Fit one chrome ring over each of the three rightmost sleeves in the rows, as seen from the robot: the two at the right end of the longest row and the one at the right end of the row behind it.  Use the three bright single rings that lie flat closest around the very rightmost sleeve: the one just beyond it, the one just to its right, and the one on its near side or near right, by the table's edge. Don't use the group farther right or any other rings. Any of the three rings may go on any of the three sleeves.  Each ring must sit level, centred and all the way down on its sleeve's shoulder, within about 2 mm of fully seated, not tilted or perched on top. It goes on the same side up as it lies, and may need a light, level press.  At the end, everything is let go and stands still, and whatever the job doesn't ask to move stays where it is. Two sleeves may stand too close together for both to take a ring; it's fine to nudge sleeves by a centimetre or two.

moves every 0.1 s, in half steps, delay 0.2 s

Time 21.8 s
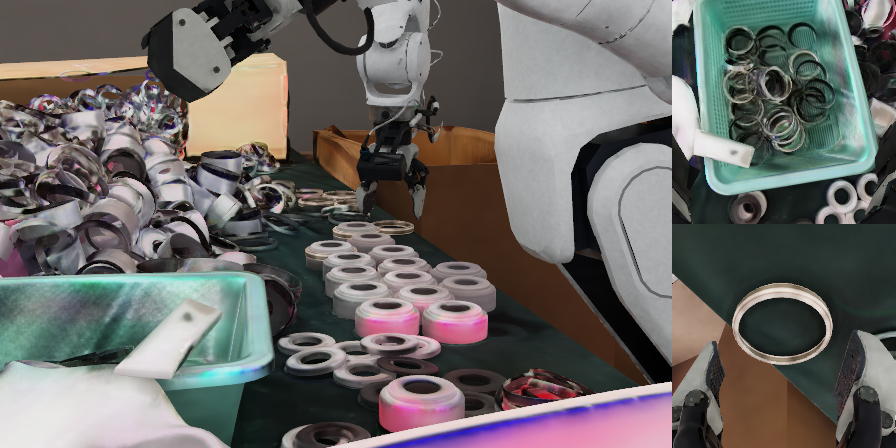C512 R522576618501600499405501532080e534456671 L467511435418557505504498600120e585504464

R500514497
R500514497
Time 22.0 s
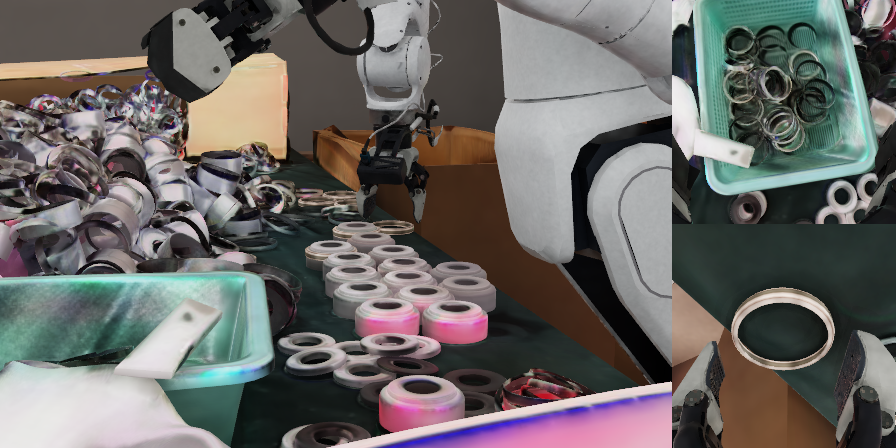C512 R522578618501600499405501532080e534457671 L467511435418557505504498600120e585504464

R500510497
R499504498500500500476
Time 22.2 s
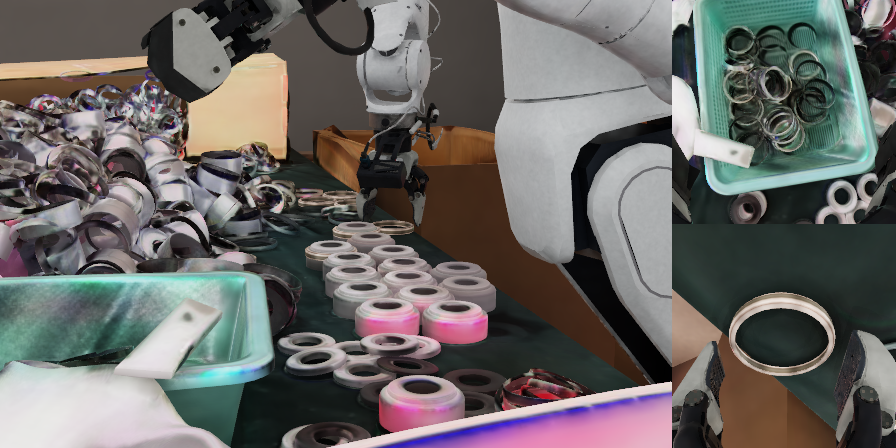C512 R522579618501600499405501532080e533458670 L467511435418557505504498600120e585504464

R500502497500500500476
R500500497500500500485
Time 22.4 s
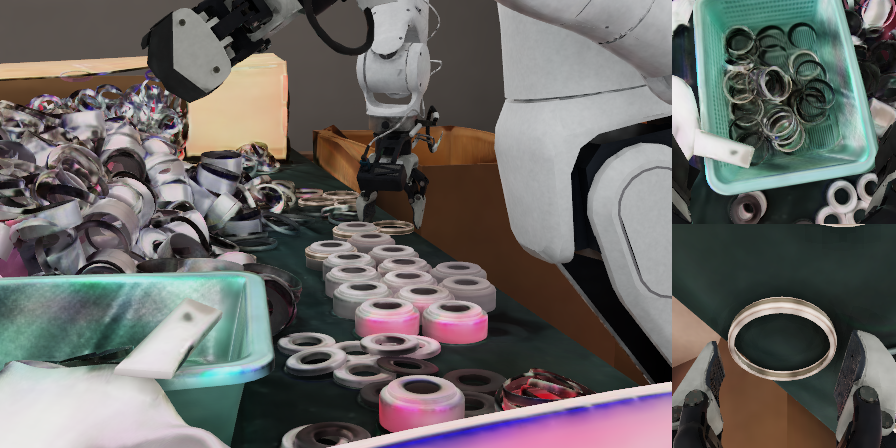C512 R522580618501600499405501532072e533458670 L467511435418557505504498600120e585504464

R500500497500500500486
R500500497500500500486
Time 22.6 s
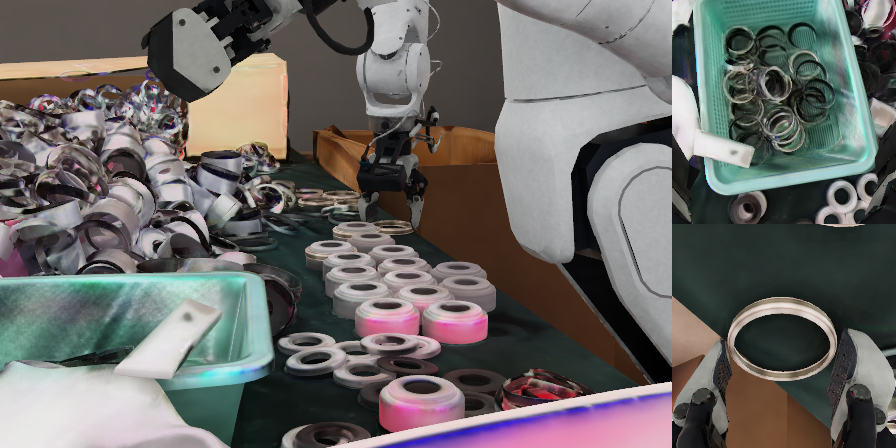C512 R522580618501600499405501532070e533459670 L467511435418557505504498600120e585504464

R500500497500500500486
R500472497
R500446497
R493444488
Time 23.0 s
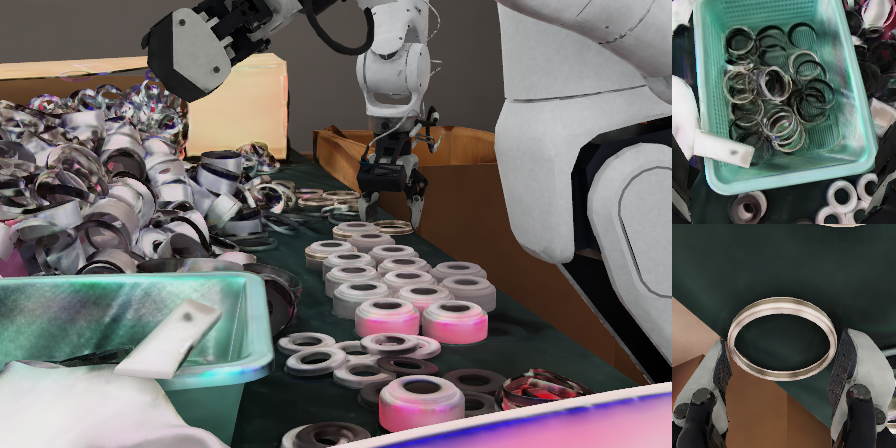C512 R522579618501600499405501532070e534458670 L467511435418557505504498600120e585504464

R491454479
R488470451
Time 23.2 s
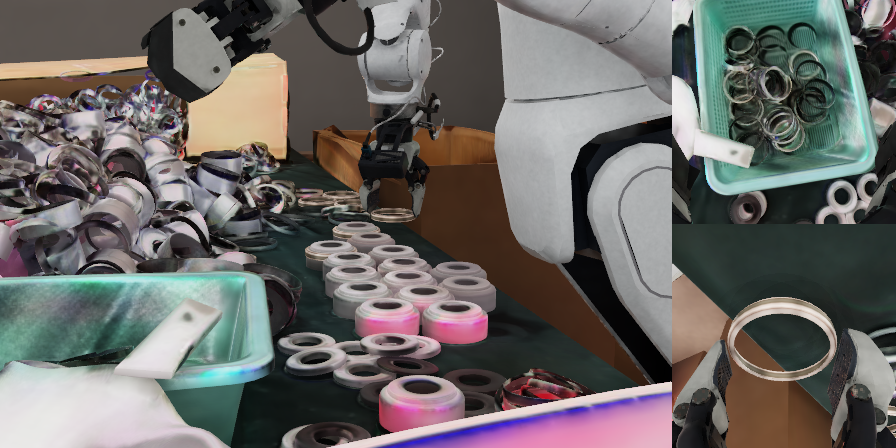C512 R522572618501600500405501532070e535454672 L467511435418557505504498600120e585504464

R483484432
R478492403
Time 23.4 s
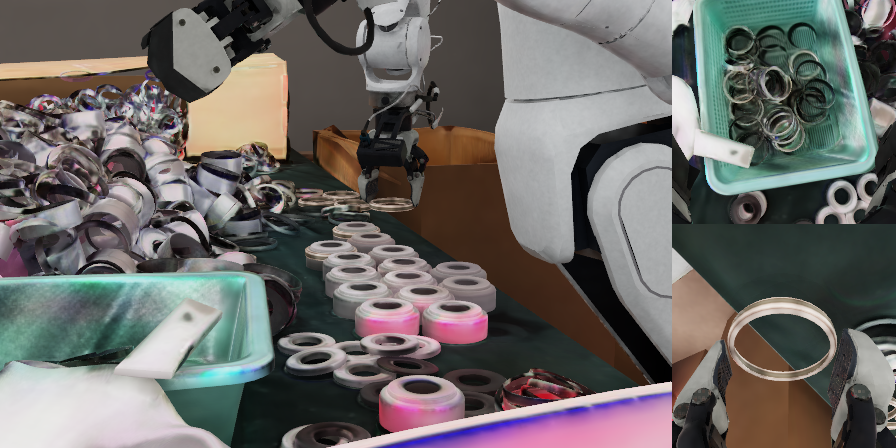C512 R522570615501600500405501532070e535454672 L467511435418557505504498600120e585504464

R475496393
R473498387
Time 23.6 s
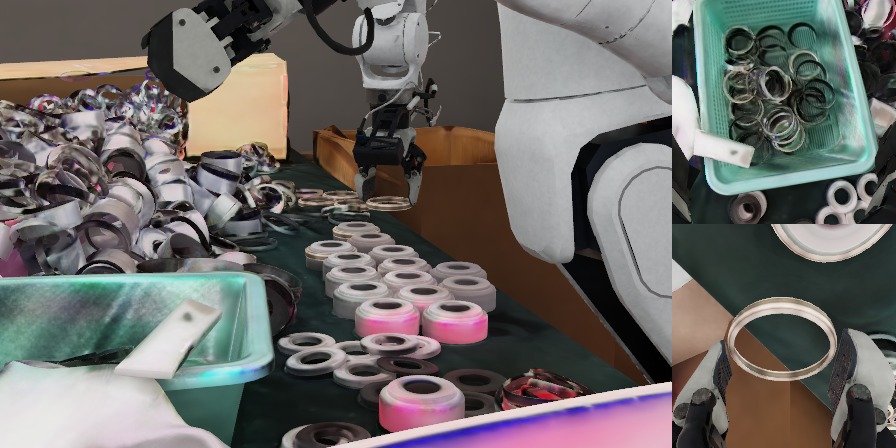C512 R520568608501600500405501532070e532459669 L467511435418557505504498600120e585504464

R472498390
R475504400e464570437
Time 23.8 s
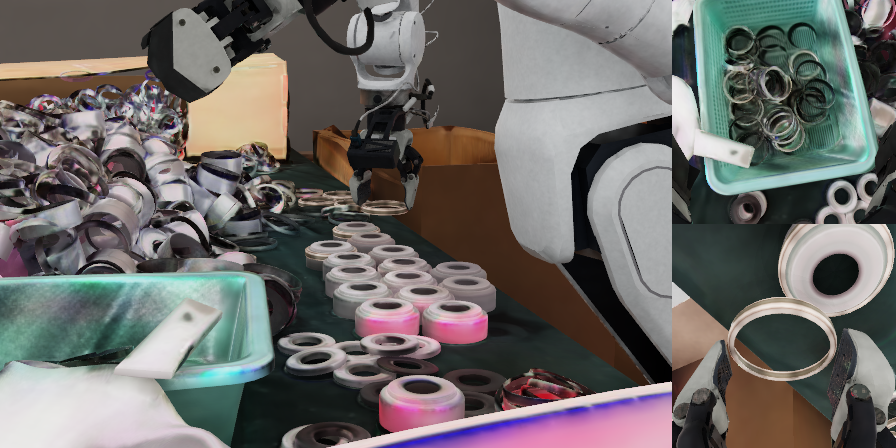C512 R518568597501600500405501532070e526466664 L467511435418557505504498600120e585504464

R477510412e471560439
R486514440
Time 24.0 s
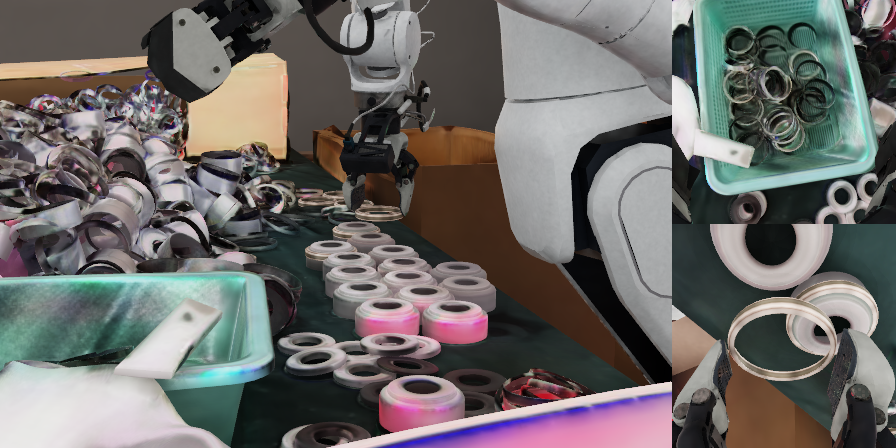C512 R515568587501600500405501532070e521473658 L467511435418557505504498600120e585504464

R491514459
R494508482
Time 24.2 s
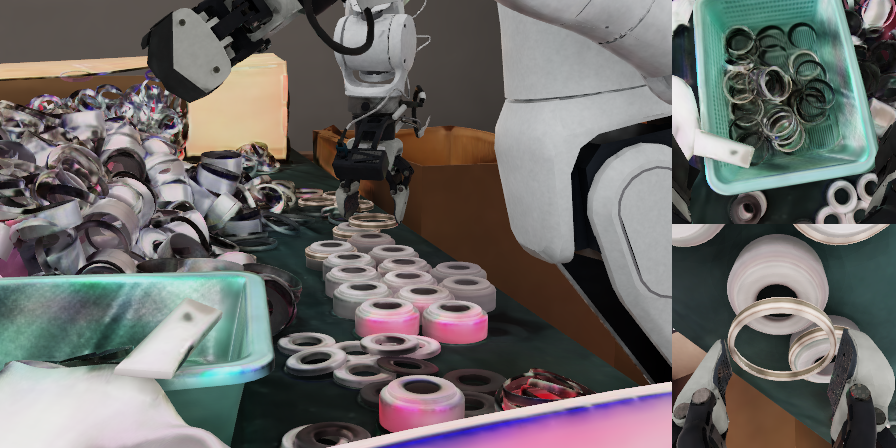C512 R513570577501600499405501531070e518480652 L467511435418557505504498600120e585504464

R497500492
hold
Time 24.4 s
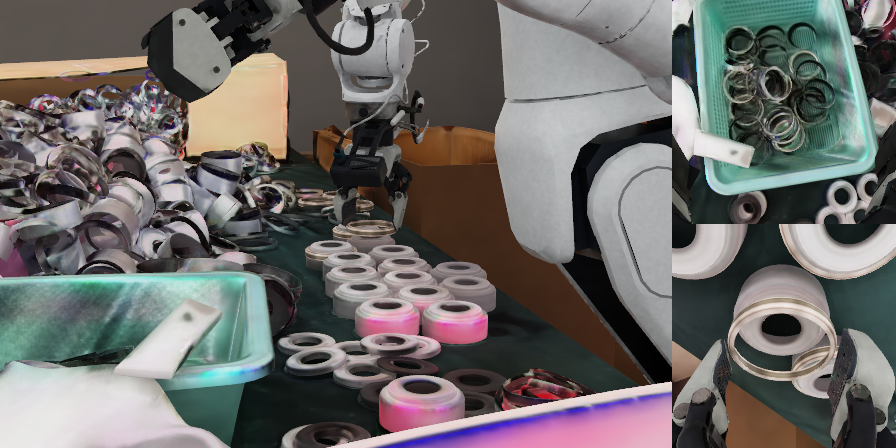C512 R512571575501600499405501531070e517481649 L467511435418557505504498600120e585504464

hold
hold
